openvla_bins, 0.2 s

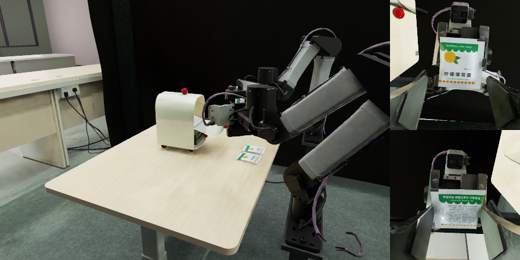R 169 -95 882, -74 23 -63, -3 93 37, 66. L 173 -71 838, -13 -31 94, -3 -95 -31, 86. Camera 419, 0 -94 -34

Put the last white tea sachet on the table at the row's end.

128 128 128 128 128 128 189 131 127 131 127 129 129 254
